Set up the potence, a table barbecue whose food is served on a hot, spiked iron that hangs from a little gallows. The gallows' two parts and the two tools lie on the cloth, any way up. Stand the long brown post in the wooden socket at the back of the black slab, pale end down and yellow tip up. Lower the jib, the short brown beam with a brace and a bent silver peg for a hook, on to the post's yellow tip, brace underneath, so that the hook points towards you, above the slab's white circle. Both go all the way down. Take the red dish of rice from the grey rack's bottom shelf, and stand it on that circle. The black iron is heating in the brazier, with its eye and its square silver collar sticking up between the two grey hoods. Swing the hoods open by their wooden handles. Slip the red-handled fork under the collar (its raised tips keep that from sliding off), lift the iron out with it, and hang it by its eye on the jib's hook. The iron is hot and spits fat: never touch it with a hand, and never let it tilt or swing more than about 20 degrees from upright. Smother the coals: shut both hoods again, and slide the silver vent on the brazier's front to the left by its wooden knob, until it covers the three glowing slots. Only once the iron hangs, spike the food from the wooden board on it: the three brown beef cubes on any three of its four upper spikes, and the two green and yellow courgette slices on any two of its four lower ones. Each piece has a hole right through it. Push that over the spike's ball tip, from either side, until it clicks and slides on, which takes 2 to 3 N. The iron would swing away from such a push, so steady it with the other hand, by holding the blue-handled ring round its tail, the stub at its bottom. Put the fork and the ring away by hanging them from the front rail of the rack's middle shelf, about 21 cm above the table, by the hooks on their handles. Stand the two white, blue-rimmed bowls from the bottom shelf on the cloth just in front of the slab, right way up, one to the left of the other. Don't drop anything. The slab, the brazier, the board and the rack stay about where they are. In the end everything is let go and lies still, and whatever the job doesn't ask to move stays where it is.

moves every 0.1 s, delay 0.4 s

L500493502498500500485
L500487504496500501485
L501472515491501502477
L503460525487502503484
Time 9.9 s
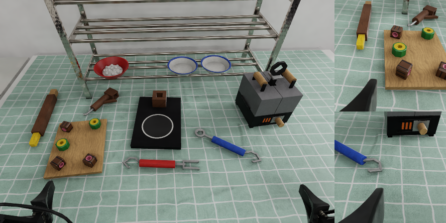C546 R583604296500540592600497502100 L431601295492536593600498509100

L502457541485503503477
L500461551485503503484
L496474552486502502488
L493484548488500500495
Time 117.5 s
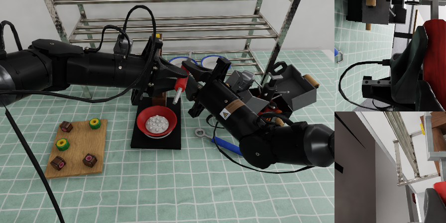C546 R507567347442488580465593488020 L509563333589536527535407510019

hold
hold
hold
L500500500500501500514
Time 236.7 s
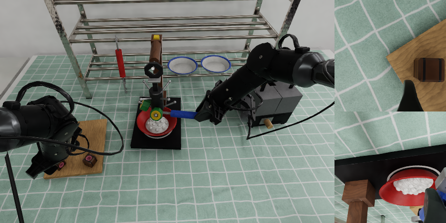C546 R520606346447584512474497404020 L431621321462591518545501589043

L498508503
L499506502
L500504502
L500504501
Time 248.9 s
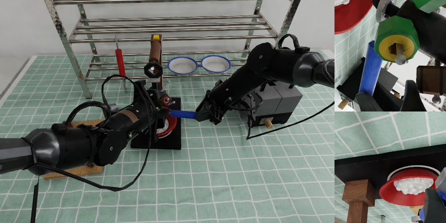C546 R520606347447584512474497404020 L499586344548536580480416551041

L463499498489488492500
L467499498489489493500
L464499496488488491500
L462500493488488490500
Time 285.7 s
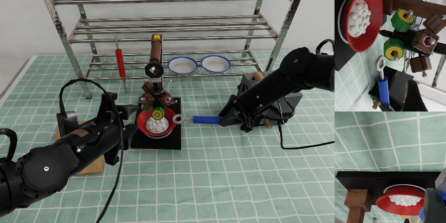C546 R535606342449585514488509401020 L484582328541541582510409540038

R495491500510486495490 L497497507513503514500
R495491500510486495490 L498497506513503514500
R495491500510486495490 L498497506513503514500
R497493500508490496490 L498497504509502510500
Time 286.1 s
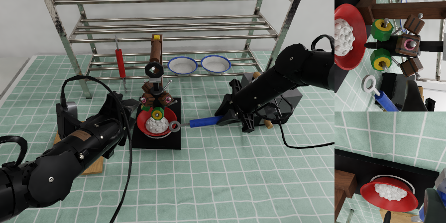C546 R533604340451586514508521402020 L484580330540534585527407524038

R499495500505495498490 L497498503506501506500
R500496501503498499490 L496499502504500503500
R500497501 L496499502503499502500
R501497501 L495499502
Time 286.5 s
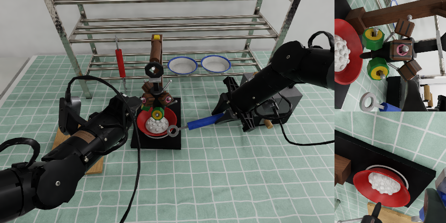C546 R531602340453587515522528407020 L485580331540530587540409512038

R501497501 L495500502
R501498501 L496500501
L497500501
L498500501
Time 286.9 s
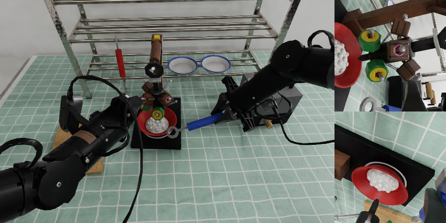C546 R531602340453587515523529407020 L485579331541529587542410510038

hold
hold
hold
R497497500504493497490 L503498501505503505500
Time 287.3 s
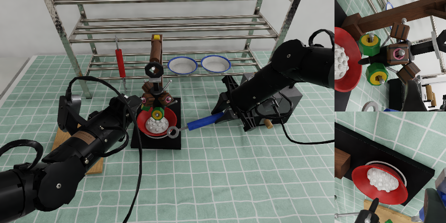C546 R531602340453587516524530408020 L485579331540528588543410509038

R493494499509487495490 L506497503510505511500
R491491499512482494490 L509496504514508515500
R490490499513481494490 L511495504516509518500
R491490500513481493490 L512496503516510518500
R490490499514481493490 L513497503515511518500
R491490499514481493490 L515499502515511518500
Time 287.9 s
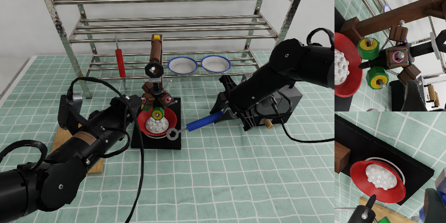C546 R530601339455588517536535413020 L485580332540525588550413501038

R490490500514481493490 L517500500515512518500
R491490501514481493490 L518501499515512518500
R490490501514481493490 L518502498515513517500
R490489500514481494490 L519503496515514516500
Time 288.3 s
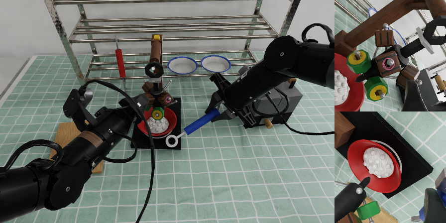C546 R527598338457588520556543429020 L488580333546519587565426482038

R490489500514480494490 L520504494515515516500
R490489500514480494490 L521506491515515515500
R490489501514481493490 L521507490514516515500
R490489501514481493490 L521508488514516514500
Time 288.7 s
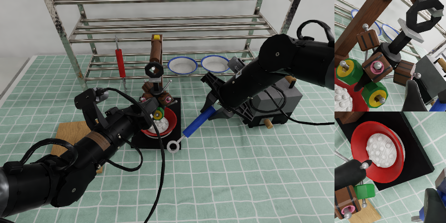C546 R524595338459588523573547450020 L493582333554515583574444462038

R490488501514481493490 L520509487513516513500
R490488501514481494490 L516507488510513509500
R490488501514481494490 L512505490507510506500
R490489501515481494490 L507502493504506503500
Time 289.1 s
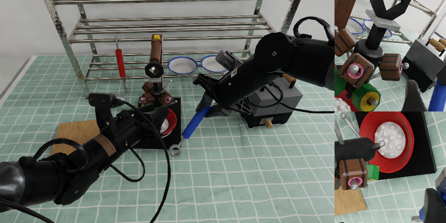C546 R521593338460587527585547475020 L499585331565513575574464443038

R490489501515480493490 L504501496502503502500
R489488501515480493490 L502500498
R489488500514481493490
R489487500514481494490 L501500498
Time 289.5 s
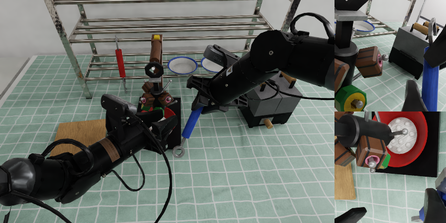C546 R518590338459586530590543501020 L503588328572512568569476431038

R489488501515481494490
R490488501514481494490
R491489501513483495490
R492490501510487496490
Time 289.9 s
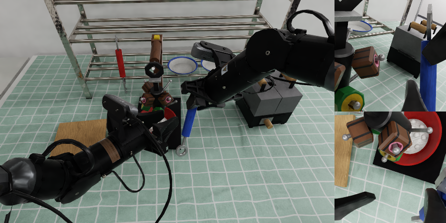C546 R515587338459585533590534527020 L503588328573512568568476431038

R493491501510488497490
R492491501510488497490
R493491501509489497490
R494492501508491497490
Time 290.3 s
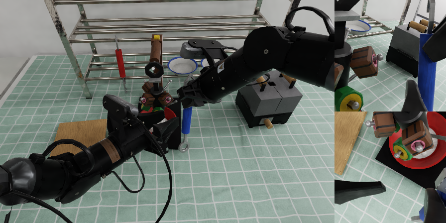C546 R513585338457583536584523548020 L503588328573512567568477430038

R495493501507493498490
R496494502505495499490
R497495502503498500490
R498496502
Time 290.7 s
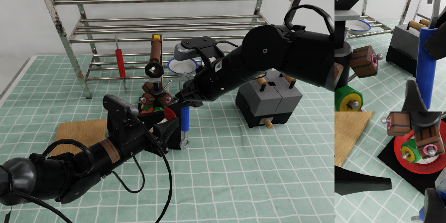C546 R511583338455581537578516560020 L503588327573512567568477430038

R499497502
R499497502
R499497502
R499498502
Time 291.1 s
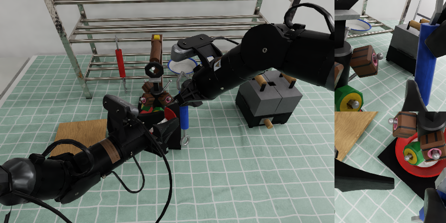C546 R510582338455581538576512564020 L503588327573512567568477430038

R499498501
hold
hold
hold
hold
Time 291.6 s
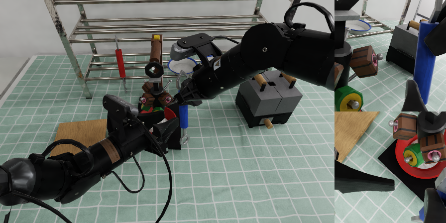C546 R510581338454580539576512564020 L503588327573512567568477430038

L503500502
L505500503
L510501509500501500500
L514501514
L512501512
L512501511
L512501510500501499500
L512501511
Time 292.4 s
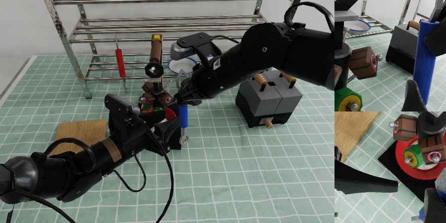C546 R510581338454580539576512564020 L505588329573512567568477430038

L510501509
L510500508
L509500508
L509501509
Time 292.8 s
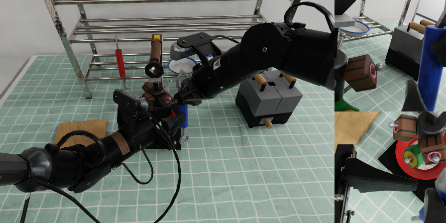C546 R510581338454580539576512564020 L508589332574512566567477429038

L507501507
L506501507
L505500506
L504500506
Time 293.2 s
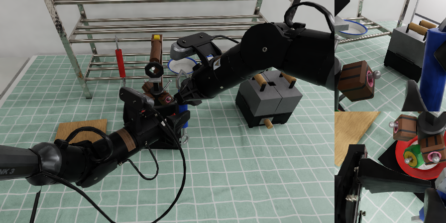C546 R510581338454580539576512564020 L510589334575512566566478429038

L503500504
L502500504
L502500503
L502500504500499499462
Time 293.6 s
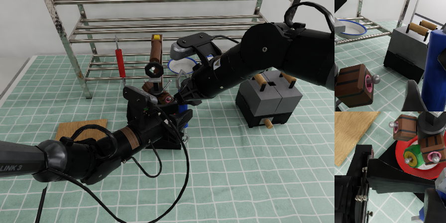C546 R510581338454580539576512564020 L511589335575512566566477429038

L502500503500499499462
L501500502500499500478
L501500501501500500481
L500500500501500500481
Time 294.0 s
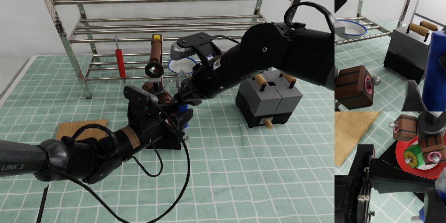C546 R510581338454580539576512564020 L512589335574512566567477429022

L500500500501500500481
hold
hold
hold
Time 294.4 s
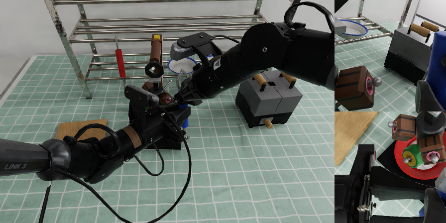C546 R510581338455580539576511564020 L512589336574512566567476429020

hold
R500501500499500500514
R500501500499500500512
R500501500499500500510
R501502499
R501503499 L500498500
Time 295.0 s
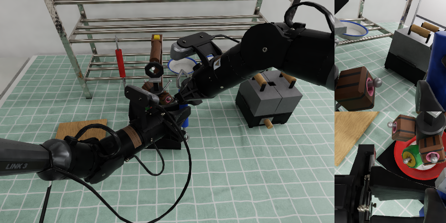C546 R510581338455580540576511564021 L512589336574511566567477430020

R501503500
R504499499 L500498500
R507495497
R512486493
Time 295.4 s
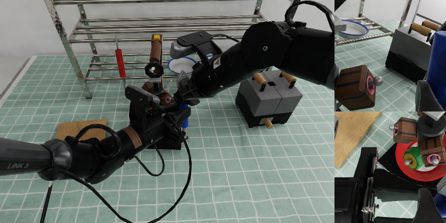C546 R510581338454580539576512564031 L512590336574512566567478429020

R516478490
R527476491502504500500
R535477493503507500500
R530486496502506500500
R534494497502508499500
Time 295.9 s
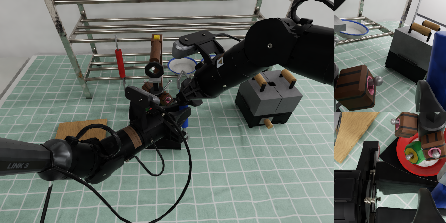C546 R512578336455581538576512564031 L512590336574512566567477429020

R540499498503510498500 L499499500
R543500498503511498500 L498499500
R545498498505512499500 L491499500500498500490
R545498497506513500500 L485500500499496501490
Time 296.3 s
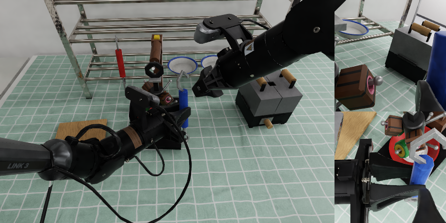C546 R521571334455578543579512560031 L512590336574512566567477429020

R545499496506513500500 L480501500499495501490
R545501494506513499500 L470503500498492502490
R545503493506513499500 L461504501498489502490
R544503492506513499500 L456505501498487503490
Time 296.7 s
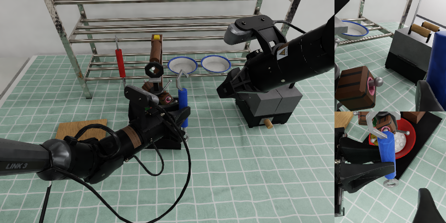C546 R535570331462577551586510550031 L511589336573511567568477430020

R543505490506513499500 L454506504498486503490
R543506487507513499500 L453507506498485504490
R542507487507513498500 L454507507498485504490
R541509485507513498500 L457507514499485504490
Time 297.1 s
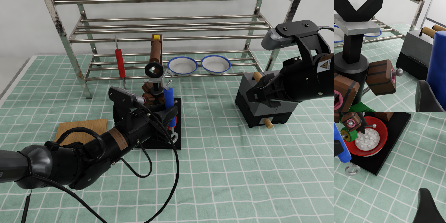C546 R549570328470574560592507538031 L501588335567512573574477437020

R540511484507514498500 L459506520499484505490
R539511483507514498500 L462505524500485505490
R536512483506513498500 L465504529500485505490
R534513483506512498500 L468502534501486504490
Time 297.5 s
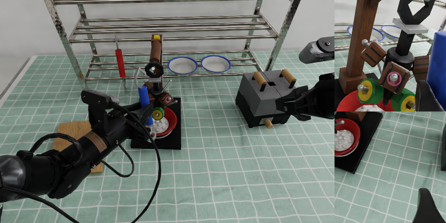C546 R562572322479570568597505524031 L487588338555513583583478449020

R532514484506511498500 L471504537500487505490
R525512488505509499500 L472506538500487505490
R518509491504507498500 L473507539500488505490
R512506493504505499500 L473508539500488505490
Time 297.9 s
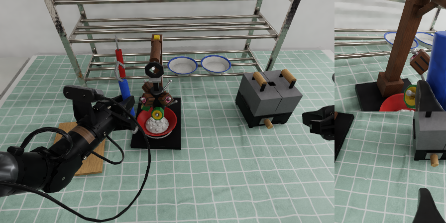C546 R573576315491566574599503510031 L476587347540513591591483462020

R508504497503503499500 L473508539499489505490
R506502499 L472509539499489505490
R503502501 L473510538499489504490
R502501501 L472511537499489504490
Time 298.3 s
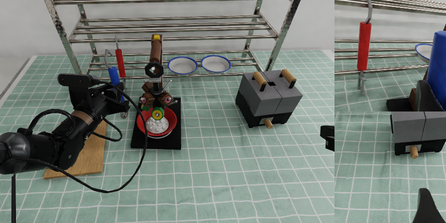C546 R580579311498562578600502501031 L468588360528512595596487474020

R501501501 L471512536499489504490
R501501501 L470512535499489504490
L479511523499493503490
L481511519498494503490
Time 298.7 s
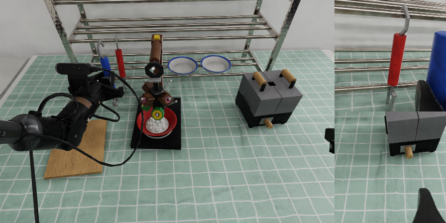C546 R581579310499562579600502500031 L460589373516512598598491485020

L482511518498494503490
L482510518498494503490
L483510516498494502490
L485510513498495502490
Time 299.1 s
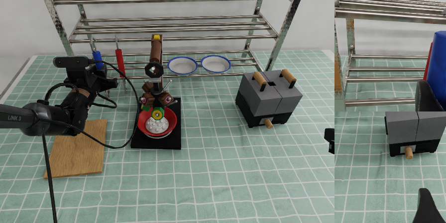C546 R581579310499561579600502500031 L452591382507511599600494493020

L488509510498496501490
L490509508498497501490
L491509507498497501490
L491508507498497501490
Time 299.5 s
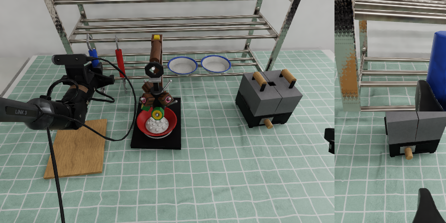C546 R581579311499561579600502500031 L448592387502511599600496499020

L491508507498497501490
L491508507498497501490
L493508505498498501490
L495507503
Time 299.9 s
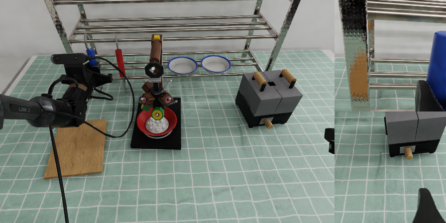C546 R581579311499561579600501500031 L445593390499511599600497501020

L497506502
L497506501
L497506501
L498506501
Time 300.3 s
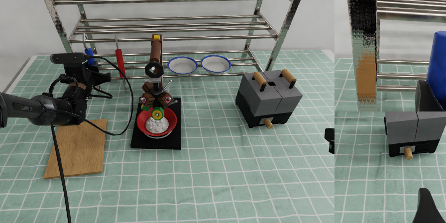C546 R581579311499561579600501500031 L444594391497511599600497503020

L498505501
L499503501
hold
hold
hold
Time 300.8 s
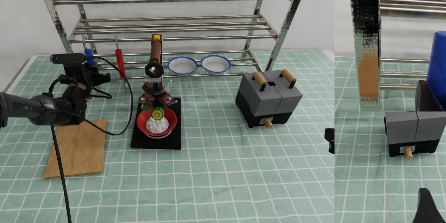C546 R581579311499561579600501500031 L443595391497512599600498503020

hold
R498497504500498498496 L500500502
R496494508500496496500 L500500504
R492488519500491492500 L500501510
R489484528500488489500 L499502515499500500490
R485482536500485486500 L499503518
